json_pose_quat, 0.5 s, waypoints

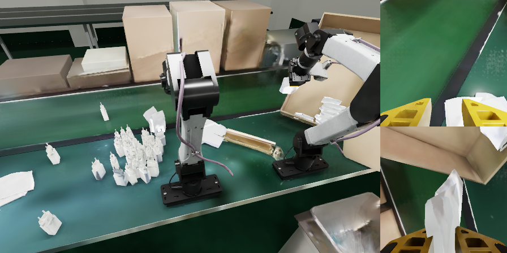R 255 -279 235, 51 -27 -82, -78 26 -57, 13. L 345 84 166, 41 -74 -53, -86 -51 3, 25. Camera -361 305 613, 74 -19 -65, -24 -97 0
{"right": {"position": [0.255, -0.279, 0.235], "rotation": [0.136, -0.544, 0.783, -0.268], "gripper": 0.013}, "left": {"position": [0.345, 0.084, 0.166], "rotation": [0.254, 0.762, -0.427, 0.414], "gripper": 0.025}}

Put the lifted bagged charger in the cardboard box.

{"right": {"position": [0.233, -0.331, 0.205], "rotation": [0.130, -0.438, 0.829, -0.322], "gripper": 0.000}, "left": {"position": [0.355, 0.131, 0.178], "rotation": [0.129, 0.804, -0.460, 0.354], "gripper": 0.024}}
